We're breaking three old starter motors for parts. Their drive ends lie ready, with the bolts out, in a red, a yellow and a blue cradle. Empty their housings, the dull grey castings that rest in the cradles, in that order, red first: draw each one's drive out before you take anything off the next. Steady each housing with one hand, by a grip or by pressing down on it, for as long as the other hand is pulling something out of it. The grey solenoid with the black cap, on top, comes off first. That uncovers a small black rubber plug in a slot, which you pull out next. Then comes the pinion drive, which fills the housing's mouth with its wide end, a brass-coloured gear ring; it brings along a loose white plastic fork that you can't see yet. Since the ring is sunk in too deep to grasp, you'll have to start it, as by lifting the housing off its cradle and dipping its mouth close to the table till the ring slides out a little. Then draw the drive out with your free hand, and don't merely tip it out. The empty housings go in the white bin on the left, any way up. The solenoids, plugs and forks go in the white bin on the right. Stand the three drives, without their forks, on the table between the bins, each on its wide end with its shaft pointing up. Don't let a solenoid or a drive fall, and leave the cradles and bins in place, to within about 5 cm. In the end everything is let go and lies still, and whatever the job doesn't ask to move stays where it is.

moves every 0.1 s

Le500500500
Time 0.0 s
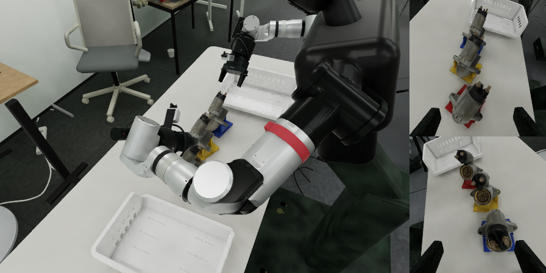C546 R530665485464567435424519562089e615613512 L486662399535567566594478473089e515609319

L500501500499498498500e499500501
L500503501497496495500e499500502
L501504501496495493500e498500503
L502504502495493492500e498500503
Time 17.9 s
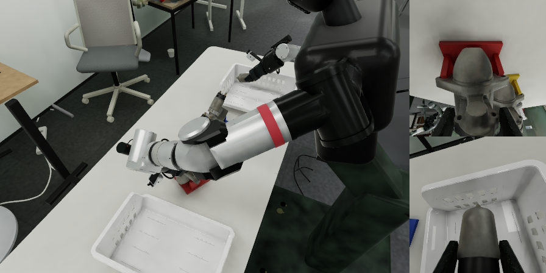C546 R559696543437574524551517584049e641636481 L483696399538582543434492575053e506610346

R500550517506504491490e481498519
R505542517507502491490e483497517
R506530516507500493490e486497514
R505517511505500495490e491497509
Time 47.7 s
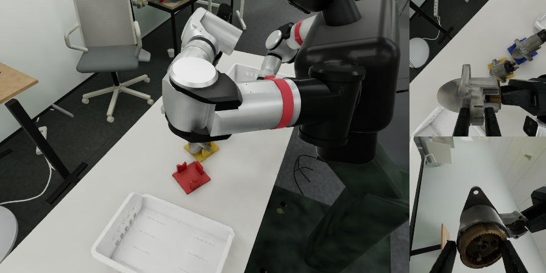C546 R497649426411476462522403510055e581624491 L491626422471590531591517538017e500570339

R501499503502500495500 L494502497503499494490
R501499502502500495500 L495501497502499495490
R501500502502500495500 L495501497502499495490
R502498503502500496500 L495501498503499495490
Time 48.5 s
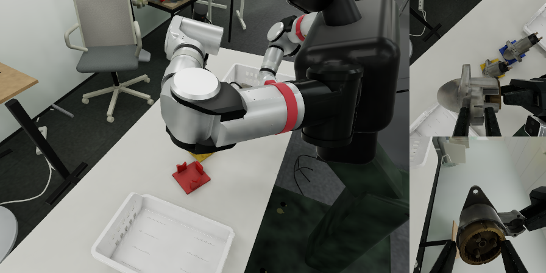C546 R498649426408490461510401504055e582619497 L488627421482592536592503538017e501571334

R501499502501500496500 L496501498502499496490
R501497502501500499518 L497501499
R500496502501500500518 L499500499
R500496502500500500510
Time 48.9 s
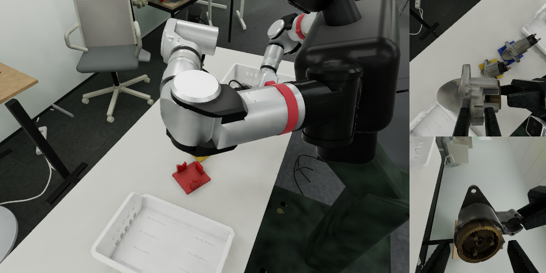C546 R498647427408493461507400503072e582617499 L487627420485592537592499539017e501572333

R500496502
R500496502
R500498501
hold
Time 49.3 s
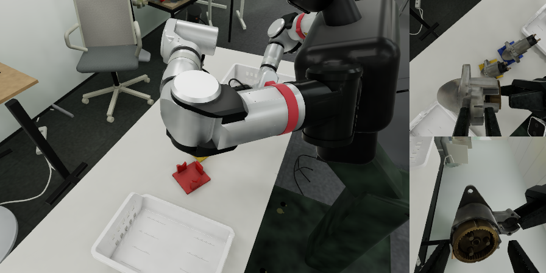C546 R498646427408493461507400503072e582617499 L487627420485592537592499539017e501572333

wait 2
R499501500503500494500
R497501500505500487500
R497497499505500486500
R497496499505500487500
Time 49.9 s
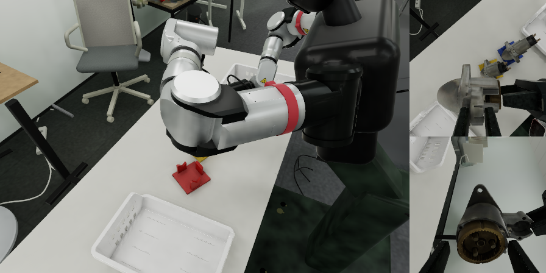C546 R497648427408509462491400496072e581612502 L487627420485592538592499539017e501572333

R498497499503500493496
R499497500
hold
hold
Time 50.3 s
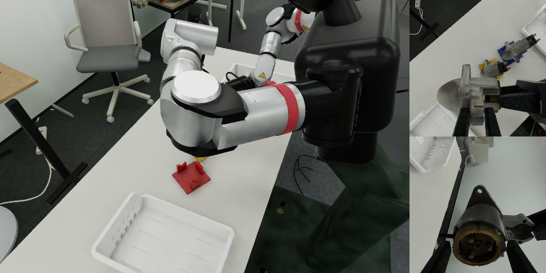C546 R497647426409516462485401494069e579608503 L487627420485592538592499539017e501572333

hold
hold
R500501501500500499460
R500501501500500500460
R500502501500500499460
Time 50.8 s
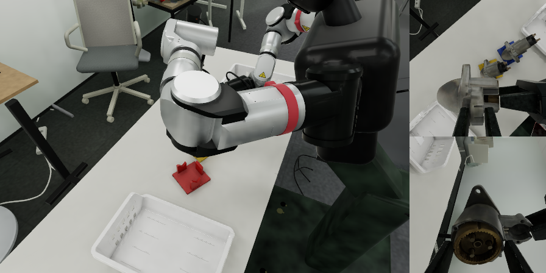C546 R497646426409515462486401494063e579608503 L487627420485592538592499539017e501572333

R500502501500500499460
R500502501500500499460
R506502503500500501490
R511502506499500502490
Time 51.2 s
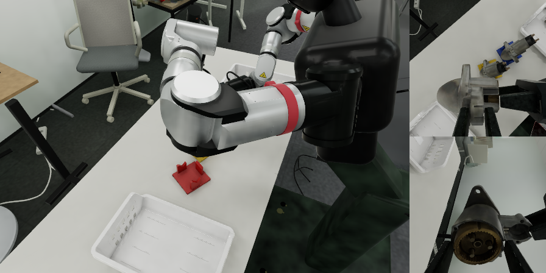C546 R498646427409515461487401494058e580608503 L488627420486591538592498539017e501572333

R509503505
R509500503499501502460 L498501499
R511497503498500504468
R514499504498500504481
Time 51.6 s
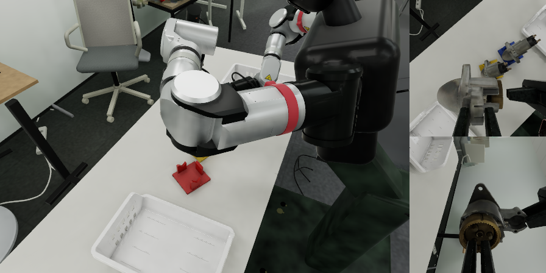C546 R501647429408511462490401496003e583610505 L487627420485591538592499539017e501571333

R514500505498500504500
R514499504498500504500
R514500505498500504500
R514499504498500504500
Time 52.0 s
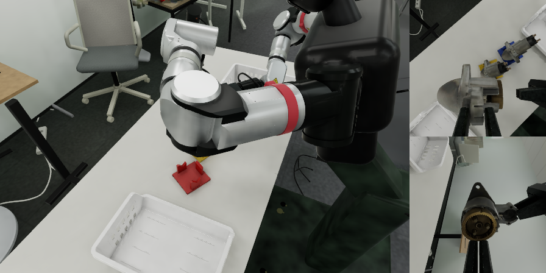C546 R507647431408505462496400498000e588612506 L487627420485591538592499539017e501572333

R512500504499500503500
R511499504
R512498504
R512498504
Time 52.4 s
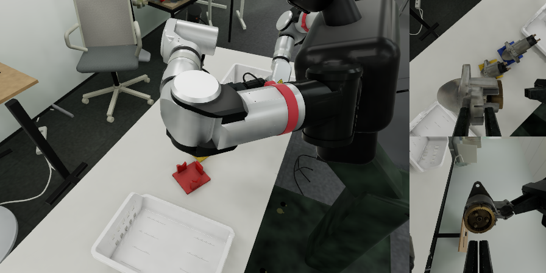C546 R513647433408502462498400499000e592612508 L487627420485591538592499539017e501572333

R511498504
R509498503499500501500
R508498502
R506499501
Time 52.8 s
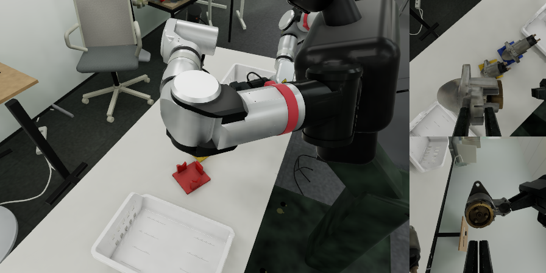C546 R516647435408502462499400499000e595612509 L487627420485591538592499539017e501572333

R506498502
R506497502
R506498501
R505498501
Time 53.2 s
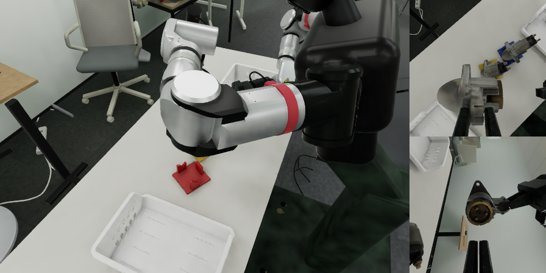C546 R519647436408502462499400499000e597611510 L487627420485591538592499539017e501572333

R504498501
R504497501
R504497500
R504498500
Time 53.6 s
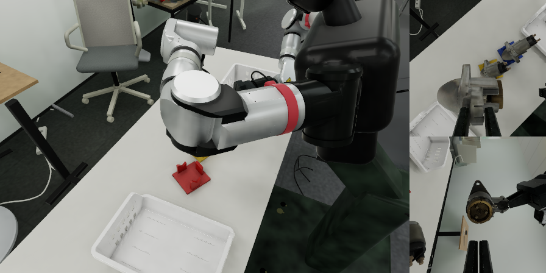C546 R520647437408502462498400499000e598611511 L487627420485591538592499539017e501572333

R503498501499499501500
R503498501
R503498501e507502500
R504498500e508503500
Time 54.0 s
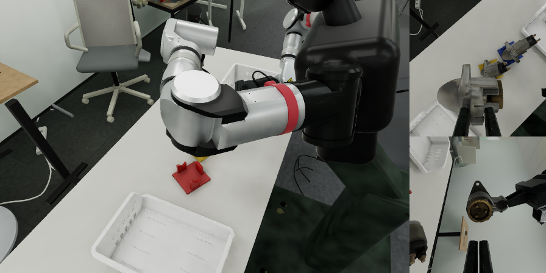C546 R522647437408501461499400500000e600611511 L487627420485591538592499539017e501572333

R504498501
R503498501
R503497500
R503497499
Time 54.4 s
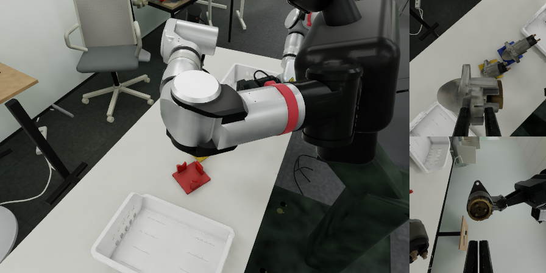C546 R523647438408501461499400500000e602610512 L487627420485591538592499539017e501572333

R501498499
R500498499
R499498499
R499498499
R499498499
R499498499
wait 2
R494497498501500499540
R489496496501500497540
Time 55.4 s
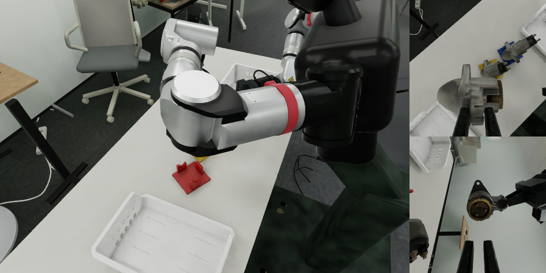C546 R523647438408502462498400499011e601610512 L487627420485591538592499539017e501572333

R487495493501500496540
R487495493502500495540
R492496495501499497529
R491495495501499498514
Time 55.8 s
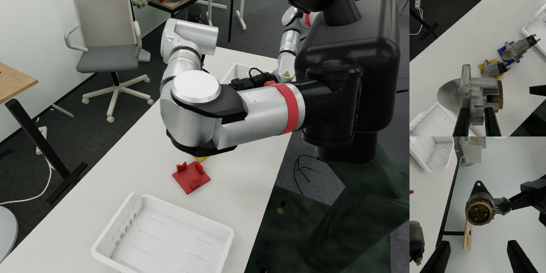C546 R518646436408508462492400497071e598609512 L487627420485591538592499539017e501572333

R489497495502500496500
R487494493502500496500
R487494492502499495500
R491495494501499497500
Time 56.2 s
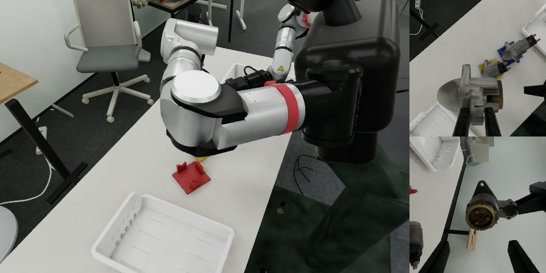C546 R513645434409516463485401494073e592607511 L487627420485591538592499539017e501572333

R491497495
R489502494
R486502494
R487502494
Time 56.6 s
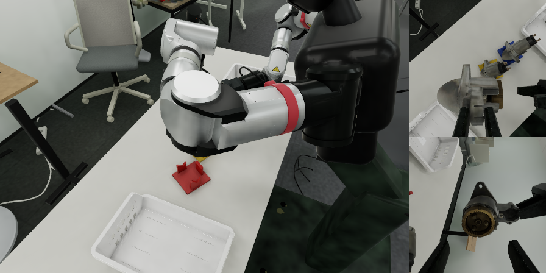C546 R509645432409516462485401494073e589607509 L487627420485591538592499539017e501572333

R489502495
R490502495
R490501495
R491501496
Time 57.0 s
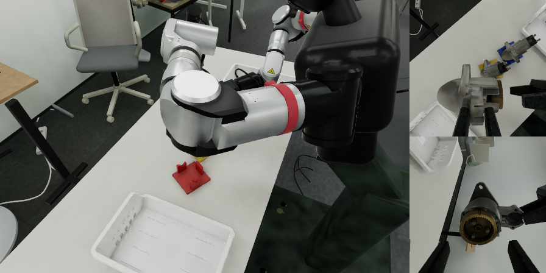C546 R504646430409516462485401494073e586608507 L487627420485591538592499539017e501572333

R493501496
R493501497
R494501497
R494501497
